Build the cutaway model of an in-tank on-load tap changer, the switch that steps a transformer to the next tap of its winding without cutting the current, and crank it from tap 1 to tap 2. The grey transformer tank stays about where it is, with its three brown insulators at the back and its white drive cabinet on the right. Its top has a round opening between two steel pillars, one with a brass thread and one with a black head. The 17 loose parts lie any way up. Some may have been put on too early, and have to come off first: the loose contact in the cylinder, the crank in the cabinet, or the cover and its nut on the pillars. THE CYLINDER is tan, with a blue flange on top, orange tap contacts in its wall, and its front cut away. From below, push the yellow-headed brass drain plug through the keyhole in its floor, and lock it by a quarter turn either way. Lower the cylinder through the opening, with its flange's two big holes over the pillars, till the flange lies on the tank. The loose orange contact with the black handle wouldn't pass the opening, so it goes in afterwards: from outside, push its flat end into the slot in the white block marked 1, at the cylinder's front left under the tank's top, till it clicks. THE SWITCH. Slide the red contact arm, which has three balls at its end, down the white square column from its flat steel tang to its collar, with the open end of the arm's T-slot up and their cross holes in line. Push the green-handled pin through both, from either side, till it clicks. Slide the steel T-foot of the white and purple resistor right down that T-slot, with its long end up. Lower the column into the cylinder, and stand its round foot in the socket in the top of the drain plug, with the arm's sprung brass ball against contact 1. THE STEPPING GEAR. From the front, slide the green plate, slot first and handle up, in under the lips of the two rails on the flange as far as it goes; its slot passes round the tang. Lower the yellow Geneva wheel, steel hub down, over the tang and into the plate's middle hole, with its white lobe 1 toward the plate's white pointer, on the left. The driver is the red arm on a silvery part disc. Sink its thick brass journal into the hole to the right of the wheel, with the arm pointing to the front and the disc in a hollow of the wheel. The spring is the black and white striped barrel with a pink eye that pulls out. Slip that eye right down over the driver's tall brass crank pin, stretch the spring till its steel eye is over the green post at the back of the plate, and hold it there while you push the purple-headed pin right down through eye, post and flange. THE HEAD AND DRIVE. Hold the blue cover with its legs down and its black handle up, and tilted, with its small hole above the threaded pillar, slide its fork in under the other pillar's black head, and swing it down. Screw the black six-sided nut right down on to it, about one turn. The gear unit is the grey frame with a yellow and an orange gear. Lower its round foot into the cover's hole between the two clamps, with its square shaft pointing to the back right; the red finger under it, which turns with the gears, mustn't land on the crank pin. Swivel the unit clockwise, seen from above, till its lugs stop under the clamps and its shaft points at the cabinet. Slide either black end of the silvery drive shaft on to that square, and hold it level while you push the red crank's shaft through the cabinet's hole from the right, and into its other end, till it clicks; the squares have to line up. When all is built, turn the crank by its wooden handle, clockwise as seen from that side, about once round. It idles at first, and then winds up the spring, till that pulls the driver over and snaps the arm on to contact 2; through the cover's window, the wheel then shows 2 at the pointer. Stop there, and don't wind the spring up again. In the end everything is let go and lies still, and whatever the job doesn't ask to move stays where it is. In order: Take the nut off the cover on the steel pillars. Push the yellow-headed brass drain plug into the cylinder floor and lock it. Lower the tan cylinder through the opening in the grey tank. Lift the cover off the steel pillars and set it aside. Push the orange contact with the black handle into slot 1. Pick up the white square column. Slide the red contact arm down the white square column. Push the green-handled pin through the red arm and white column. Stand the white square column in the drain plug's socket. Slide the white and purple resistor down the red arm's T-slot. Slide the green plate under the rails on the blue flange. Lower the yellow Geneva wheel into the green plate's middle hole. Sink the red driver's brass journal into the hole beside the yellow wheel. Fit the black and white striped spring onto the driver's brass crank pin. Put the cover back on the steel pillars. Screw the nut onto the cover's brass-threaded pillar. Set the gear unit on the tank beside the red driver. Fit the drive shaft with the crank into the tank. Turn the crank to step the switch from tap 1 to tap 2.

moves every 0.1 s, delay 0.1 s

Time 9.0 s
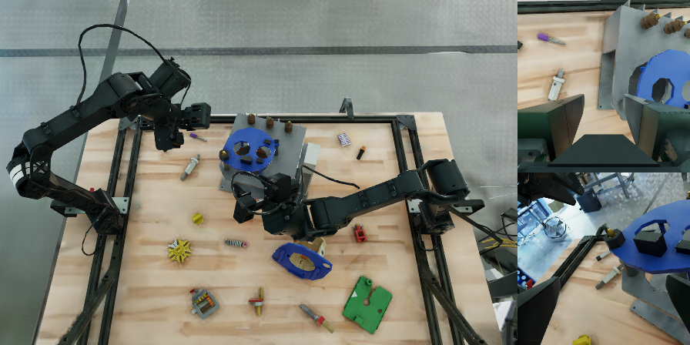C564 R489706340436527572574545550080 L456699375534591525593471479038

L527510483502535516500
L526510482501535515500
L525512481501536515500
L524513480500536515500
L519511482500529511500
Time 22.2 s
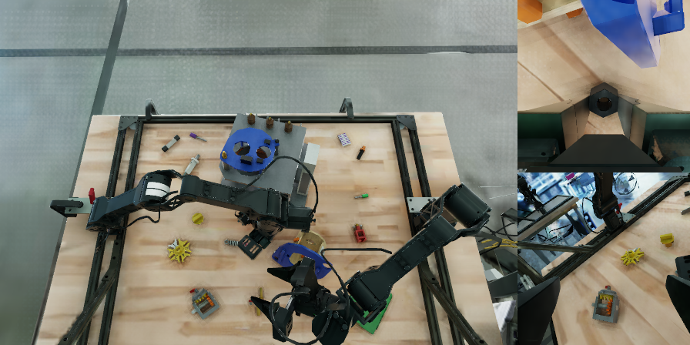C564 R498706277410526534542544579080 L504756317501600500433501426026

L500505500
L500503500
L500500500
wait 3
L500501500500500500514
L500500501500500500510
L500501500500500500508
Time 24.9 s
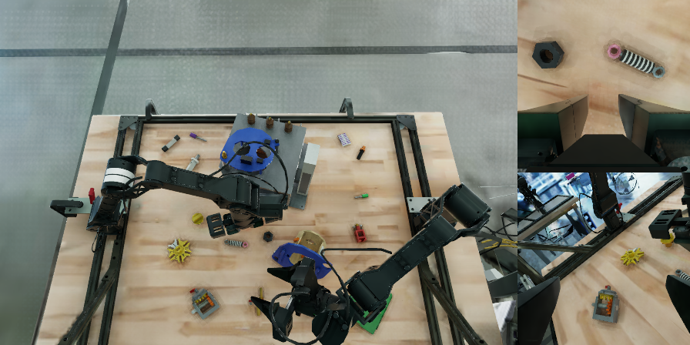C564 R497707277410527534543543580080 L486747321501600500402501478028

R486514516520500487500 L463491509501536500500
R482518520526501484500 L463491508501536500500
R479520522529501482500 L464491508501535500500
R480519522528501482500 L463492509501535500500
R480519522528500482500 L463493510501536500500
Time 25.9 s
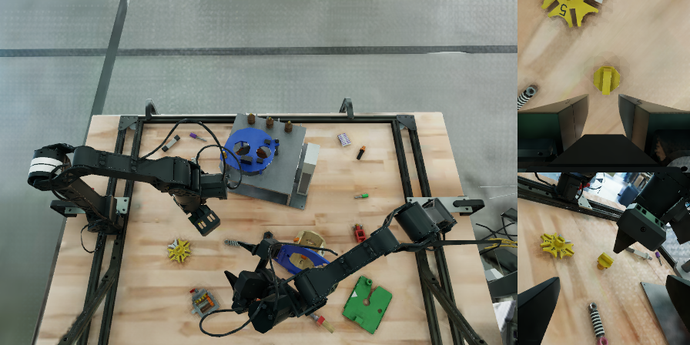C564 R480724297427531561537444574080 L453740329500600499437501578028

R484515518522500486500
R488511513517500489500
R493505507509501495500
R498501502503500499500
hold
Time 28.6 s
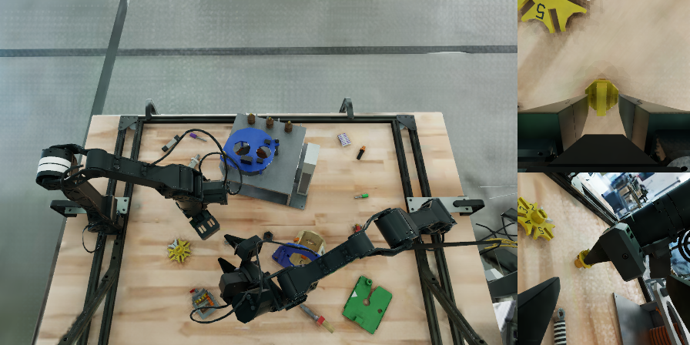C564 R474730304431524569524419553080 L452750329499600500438499579022

L499501501500500501485
L499501500500500501492
L500500500500500500492
L499501500500500500492
hold
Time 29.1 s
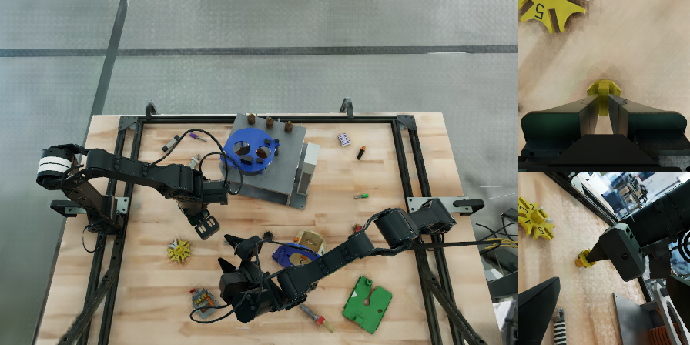C564 R474730304431524569524419553080 L452750329499600500439499579009

hold
hold
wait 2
R502493499494500504460 L500495500
R506487498488500508460 L500489500
R511476497478501515460 L503479498499500499492
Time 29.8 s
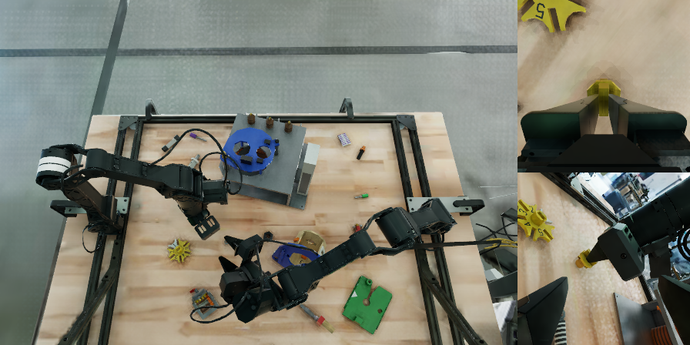C564 R474728304431526567526422557058 L452749329499600500439500579009

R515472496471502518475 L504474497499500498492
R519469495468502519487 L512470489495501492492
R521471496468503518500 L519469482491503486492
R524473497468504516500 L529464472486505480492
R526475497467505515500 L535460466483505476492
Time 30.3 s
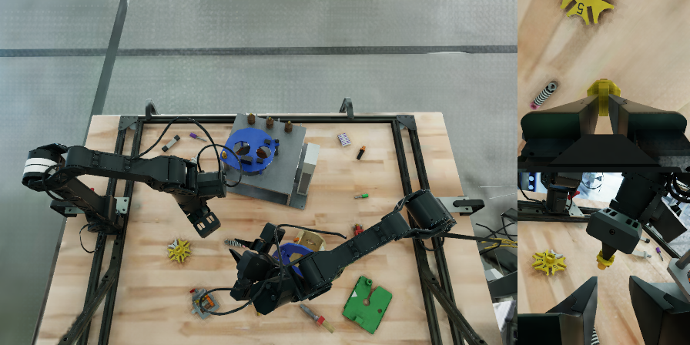C564 R483714301425536556547470583024 L458736325512599491441514580008

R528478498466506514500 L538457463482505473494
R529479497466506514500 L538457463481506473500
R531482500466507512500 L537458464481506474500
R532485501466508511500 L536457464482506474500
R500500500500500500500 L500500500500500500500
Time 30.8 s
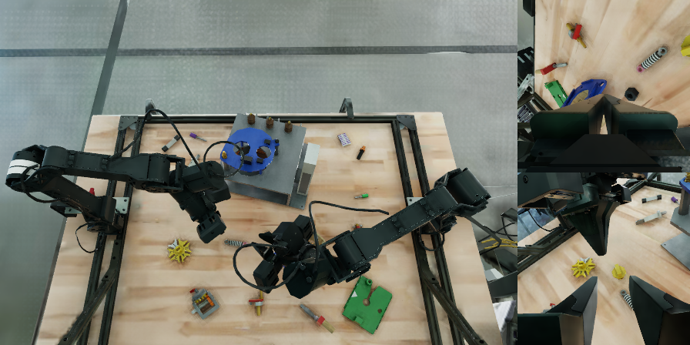C564 R497703301422547542559531575024 L477716307551577460466560572000

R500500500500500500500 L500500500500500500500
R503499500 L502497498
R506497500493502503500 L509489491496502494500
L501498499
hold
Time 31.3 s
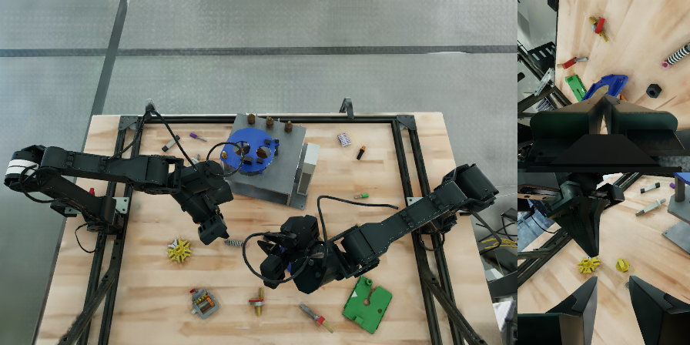C564 R499702301422548540559536572024 L479714305553573457469564570000

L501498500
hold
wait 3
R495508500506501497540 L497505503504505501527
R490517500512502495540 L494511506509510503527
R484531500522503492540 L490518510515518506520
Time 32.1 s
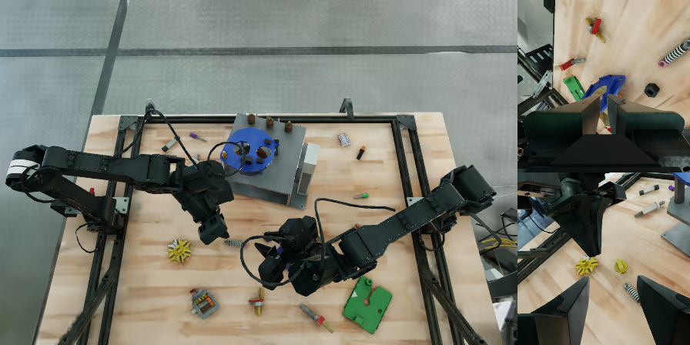C564 R498704301423547543560531573046 L478715306551575458472561574015

R479539499529504490524 L487523513519523508500
R476543499532505489512 L485526514521526508500
R476542498531505489500 L486526515521526508500
R476542498531505489500 L486526514521527508500
R476542498531505489500 L486526514521526509500
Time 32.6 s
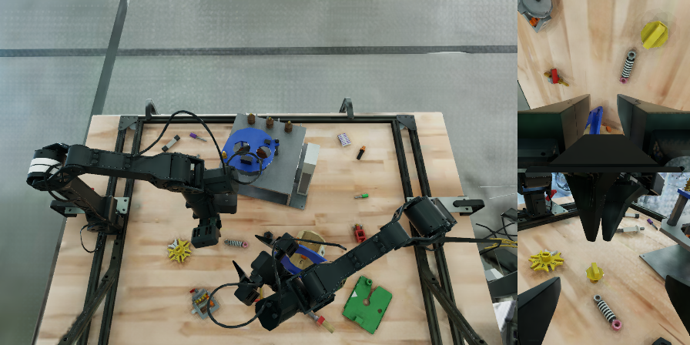C564 R487724300433531567565483574079 L471727312524592469501531595026

R481534499525504491500 L486526515521526509500
R486525499519503493500 L486525516521526509500
R493512500509501497500 L489520513517521507500
R498504500503500499500 L492515509513516505500
L496508504506508502500
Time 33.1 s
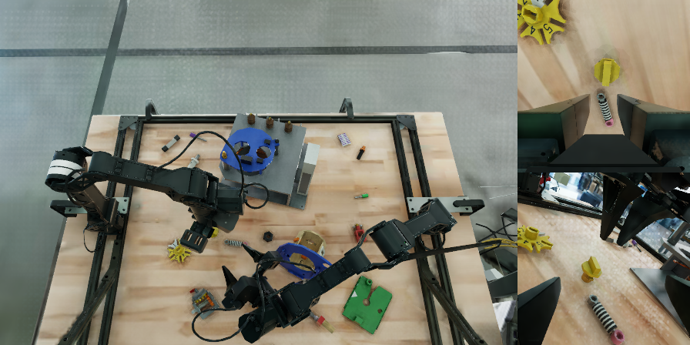C564 R480736300438514577564452560079 L465738319502600495540504592026

L498503502502502501500
hold
hold
hold
L500509501501501500500
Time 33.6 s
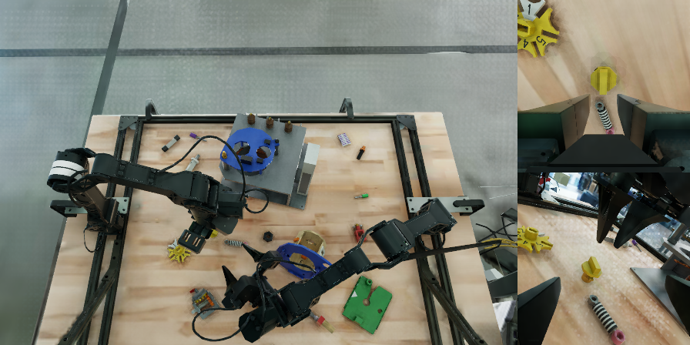C564 R480736300438514577564452560079 L464739319500600499544501590026

L500516500501502501500
L499517501
L499514501
L499512500
L500509500501500501500
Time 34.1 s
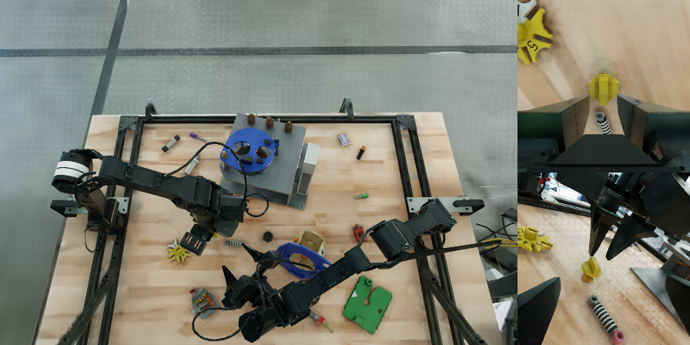C564 R480736300438514577564452560079 L464746319499600499545501589026

L500506501
L500505500
L500505500
L499506500
L499506500
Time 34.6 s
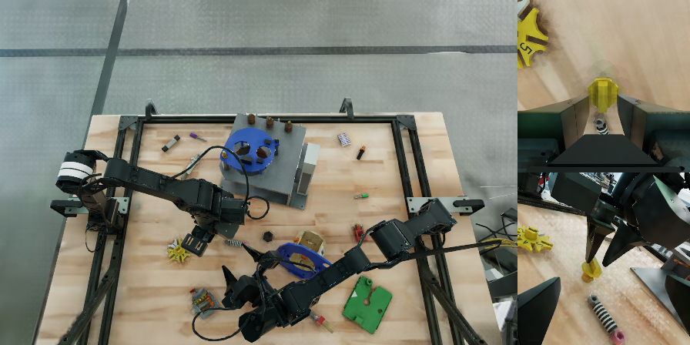C564 R480736300438514577564452560079 L464749320499600500545501589026

L500504500
L500503500
L500503500
L500502500
hold
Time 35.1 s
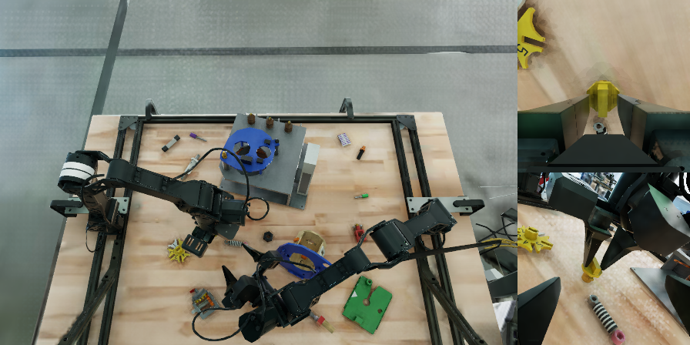C564 R480736300438514577564452560079 L464750320499600500545501589026

L500500500500500500474
L500500500500500500474
L500500500500500500486
L500500500500500500492
L500500500500500500492
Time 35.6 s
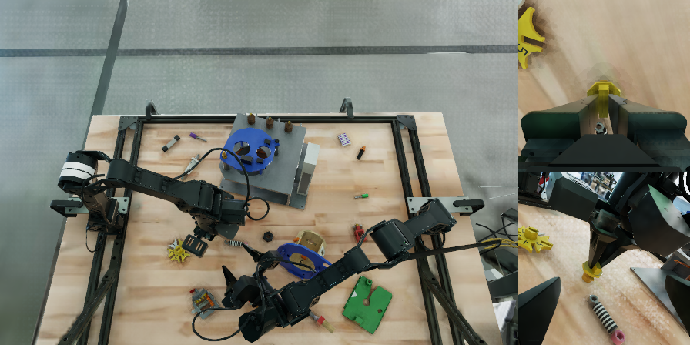C564 R480736300438514577564452560079 L464750320499600500545501589009

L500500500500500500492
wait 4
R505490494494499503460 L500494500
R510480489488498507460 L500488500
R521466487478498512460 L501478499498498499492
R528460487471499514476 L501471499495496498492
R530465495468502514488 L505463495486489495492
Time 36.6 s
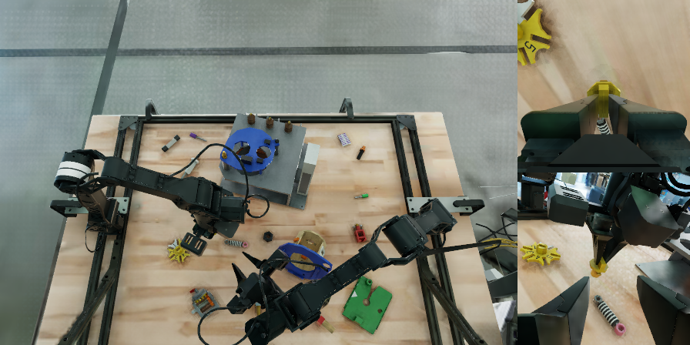C564 R486727296435523572567473569031 L464744320499600498544502590009

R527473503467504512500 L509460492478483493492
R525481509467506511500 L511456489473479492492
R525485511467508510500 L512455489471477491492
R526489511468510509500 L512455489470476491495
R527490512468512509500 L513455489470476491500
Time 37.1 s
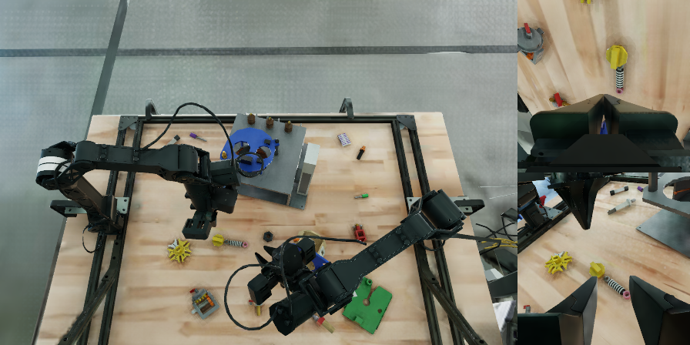C564 R499715298435548559575526561024 L469724315519591462515535592000

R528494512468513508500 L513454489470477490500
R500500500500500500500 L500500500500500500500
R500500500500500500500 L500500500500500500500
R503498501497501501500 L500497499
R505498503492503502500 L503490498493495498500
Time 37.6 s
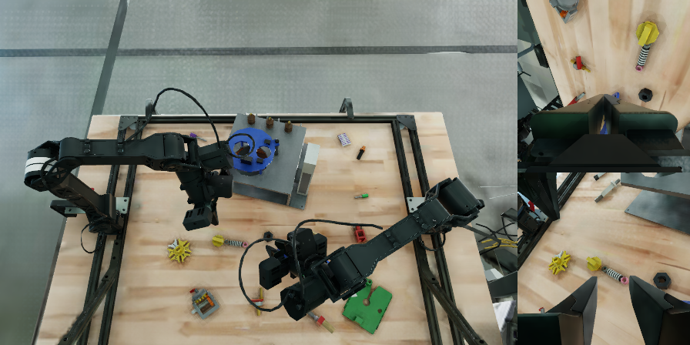C564 R505713301438558553578544544024 L472714313534578448502555584000

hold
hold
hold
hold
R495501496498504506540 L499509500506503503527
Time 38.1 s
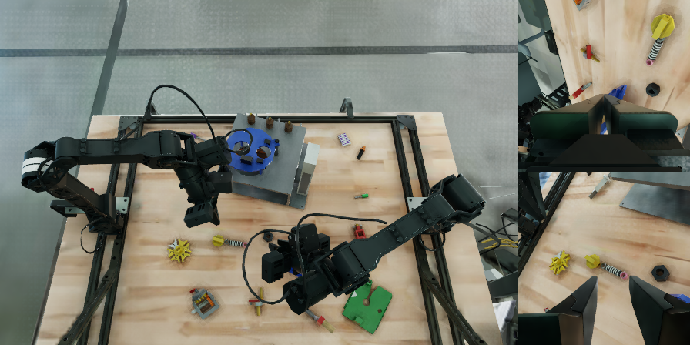C564 R506713301438559551579546541024 L473712313536576446500557582000

R490504491495507510540 L497519500512506505527
R483507484490511517540 L494533500522512509520
R478507481486513522524 L492542501529515512500
R478510480484514526512 L491545501531517514500
R480511480484514526500 L492544502531516514500
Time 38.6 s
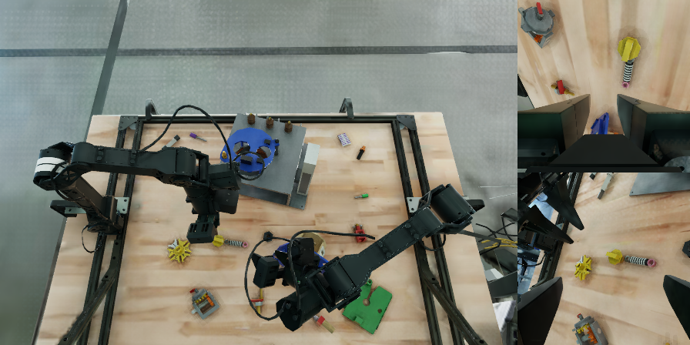C564 R499716295432551554568570520078 L470726312516594469510530595026

R483519481484513525500 L494535501524513511500
R484525482483513525500 L496526501519510508500
R490528487486509519500 L498513501509505504500
R496528492490507514500 L500504500503502501500
R499515498495503507500
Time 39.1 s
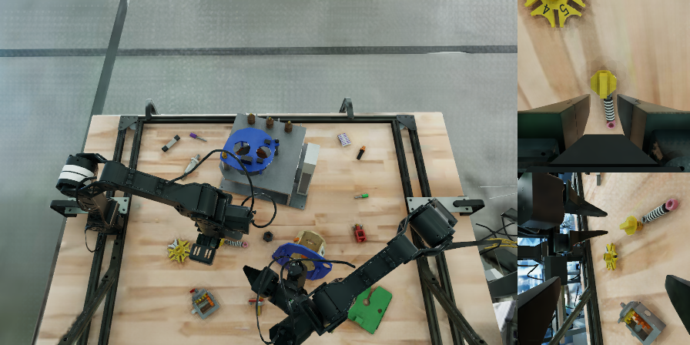C564 R492727286426537557537592487079 L467740313499600499525501597026

R500505500499501503500
R499499500
hold
hold
hold
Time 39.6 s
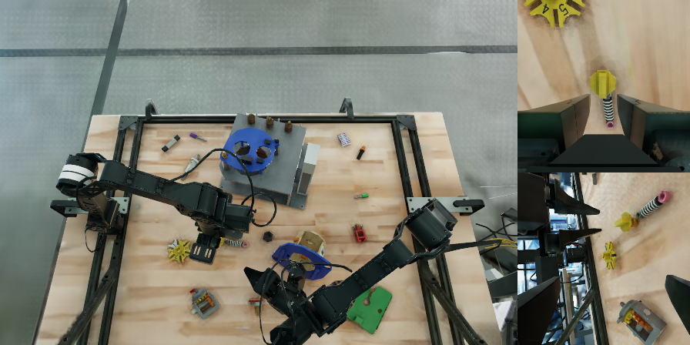C564 R492729286426535557532593484079 L468740313499600499525501597026

hold
L499509500
L499517500
L499517500501500501500
L500514500
L501511500
L500510501
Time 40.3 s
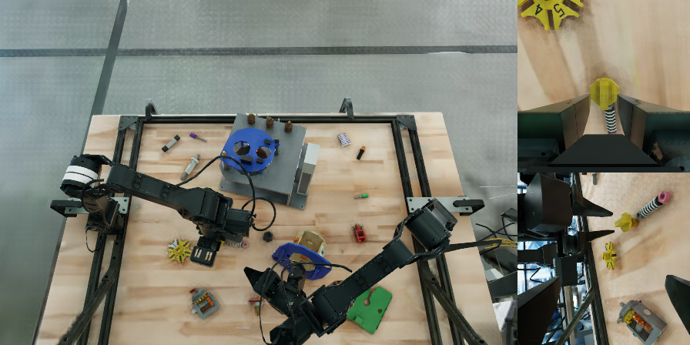C564 R492729286426535557532593484079 L467746313498600499526501597026

L500506501
L500506500
L501505500
L500505500
L499505500
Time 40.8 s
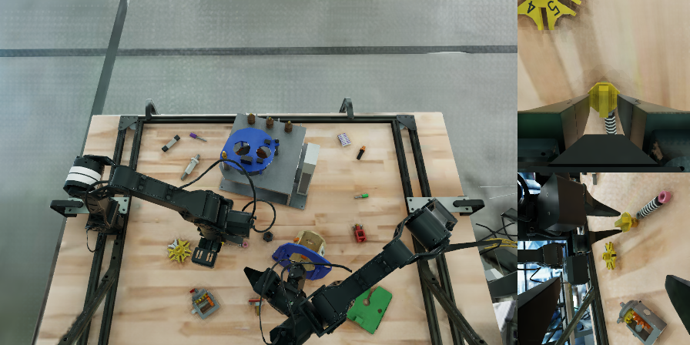C564 R492729286426535557532593484079 L467749313498600499525501597026

L500504500
L500504500
L500503500
L500503501
L500502501
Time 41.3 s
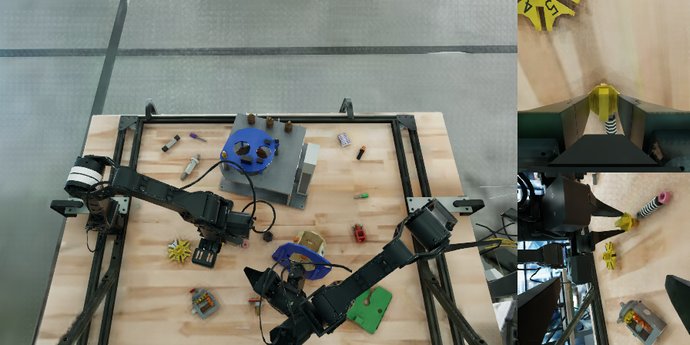C564 R492729286426535557532593484079 L467751313498600499526501597026

L500502501500500500474
L499502501500500500474
L499502500500500501486
L498502500500500501493
L498502500500500501493
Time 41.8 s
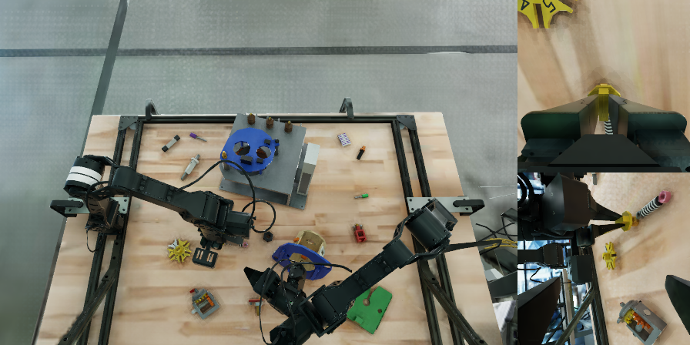C564 R492729286426535557532593484079 L468751313499600500526500597009

L498502501500500501493
L499502500
L498502500
L498502501
L498502501
L499502500
L498502500
L499502500
L499502501
L498502501
L498502500
L499502500
L498502501
hold
L499502501
L498502500
R505490499499500498460 L498496500
R509480497498500497460 L499490500
R521474515490498490460 L501479499499499498492
R531476535483496483476 L503472498497498497492
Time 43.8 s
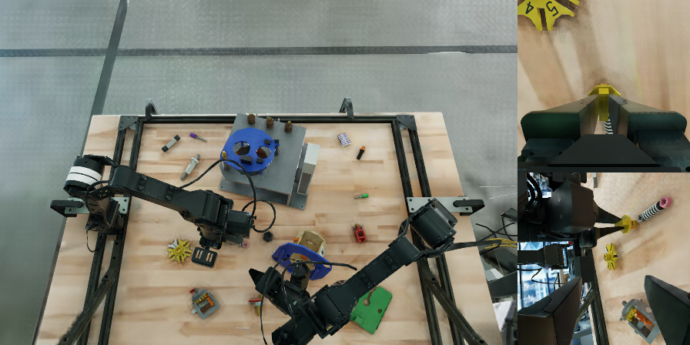C564 R495724286427539556536592482041 L467748313498600500526501597009

R542484544479496480488 L509464496491493492492
R549491539480497480500 L515459495485488488492
R555499532480498481500 L522452493479483484492
R557504529479499482500 L525447493476481482492
R548521522481500486500 L526444492474480480492
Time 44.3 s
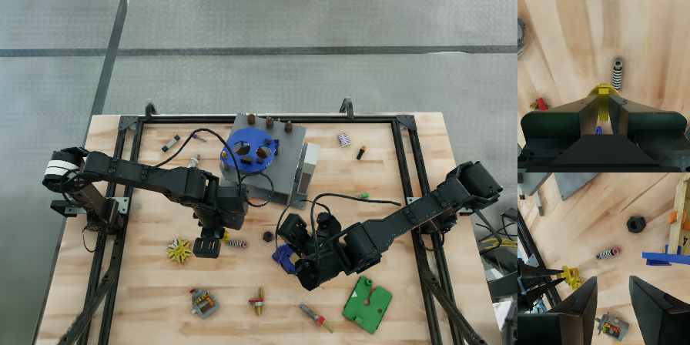C564 R518718305446577534563564456024 L474729311519596479509520598009

R537536516485500489500 L526444492474480480492
R518539510492500494500 L525444492474480481492
R504533507497500498500 L526443493475480481492
R498517503 L520455494480484485492
R499506501 L515467496484488489492
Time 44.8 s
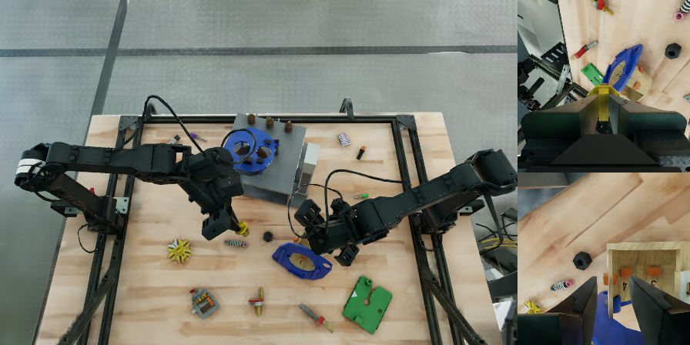C564 R530732312457588520570546445024 L487701307560568457491559580009

L507484498492494494492
L502494499497498498492
hold
hold
hold
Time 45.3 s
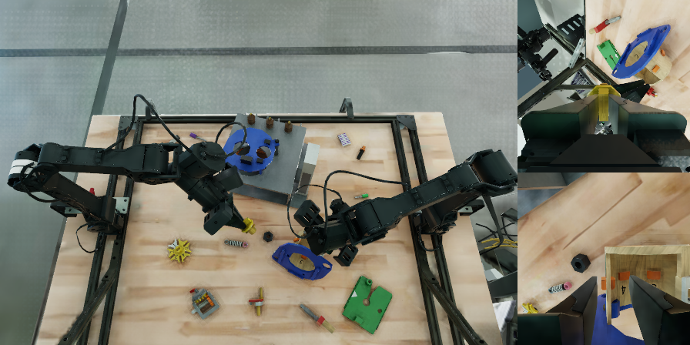C564 R530733312457588520570546445024 L490695306568558456489568573009

hold
R495507502
R491513503501499500500
R491514504
R494511503
R496510503
R496509502
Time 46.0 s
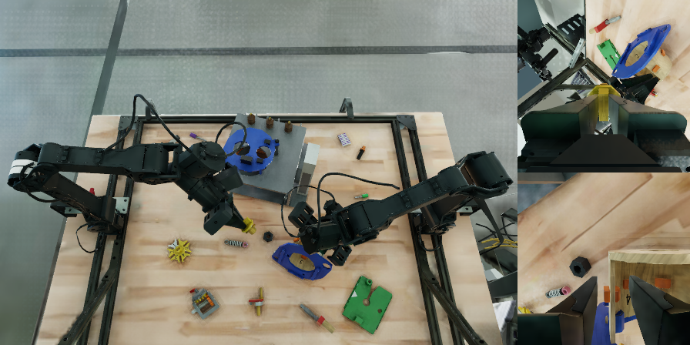C564 R527738313457588520570547446024 L490695306568558456489568573009

R498505501
R498504501
R498505501
R498505501
R498505501
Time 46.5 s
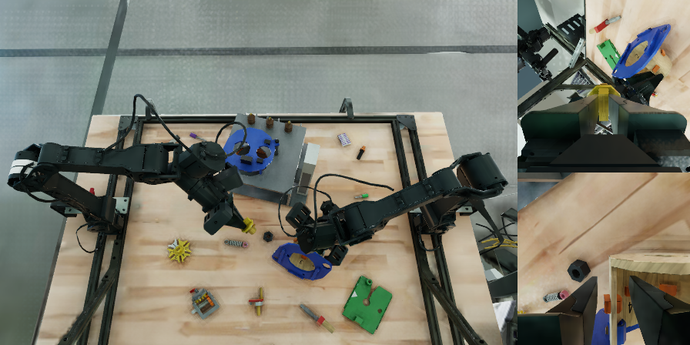C564 R525741314457588520570547446024 L490695306568558456489568573009

R499504501
R499503501
R499503501
R500503501
hold
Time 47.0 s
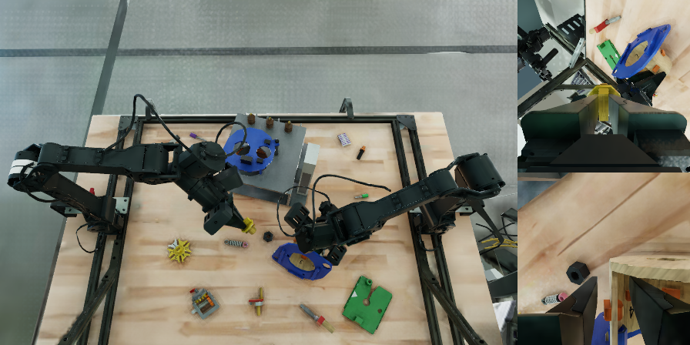C564 R525742314457588520570547446024 L490695306568558456489568573009

R500500500500500501477
R500500500500500500477
R500499500500500500489
hold
hold
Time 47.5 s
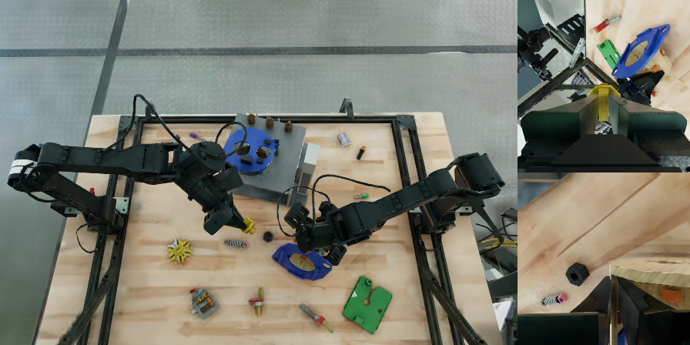C564 R525743314457588520570547446004 L490695306568558456489568573009

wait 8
R500494500 L500499498495500503492
R500488500 L500498496489501507492
R500479500 L500497492480501513492
R500473499501499501497 L500496489474502516492
R495469495503496503497 L500495488472502518492
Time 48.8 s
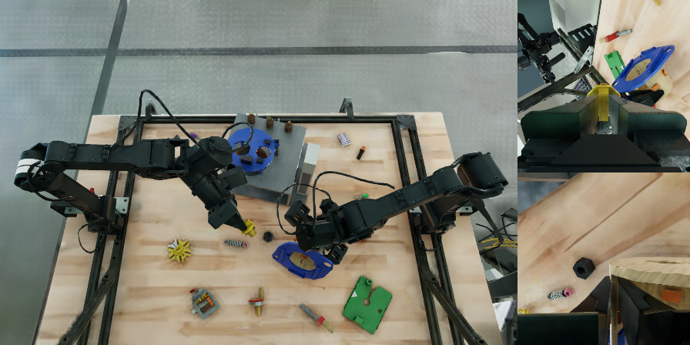C564 R525737314457588520570547446004 L490694304561556444481579559009

R491470491505494505497 L500495489472503518492
R481461480511487511497 L500495490472502518492
R472453470515481516497 L500495489472502518492
R468450466517478518497 L500494489472502518492
R467449466517478519497 L501495489472502518492
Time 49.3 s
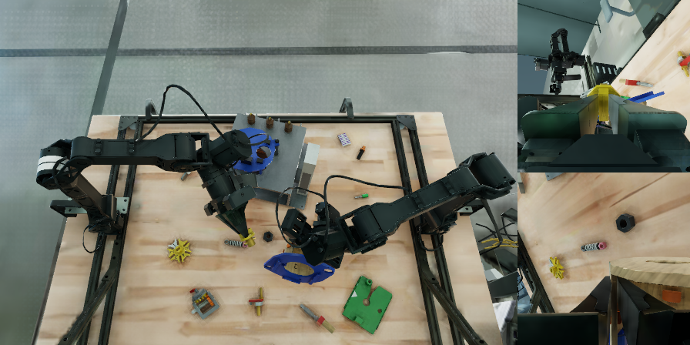C564 R515718304438576521570565471004 L491691298544538419456588517009

R468451467518479518497 L501497491478502514492
R469451466518479518497 L501498492485502510492
R469450466517478518497 L501499496493501504492
R468450465517478518497
R475459472514482515497
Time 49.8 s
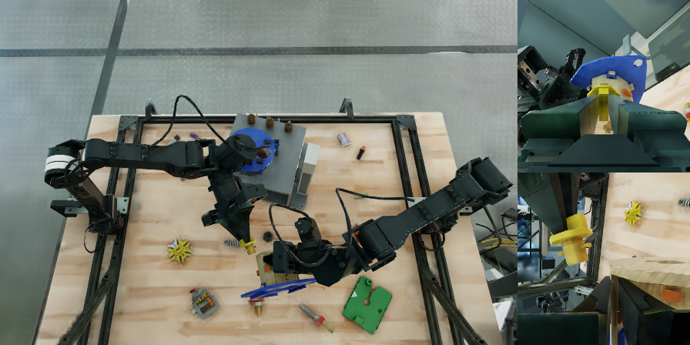C564 R498694286412547508548586518004 L491690295537520410441580493009

R481470479511487511497
R490486490505494505497
R497496497
hold
hold
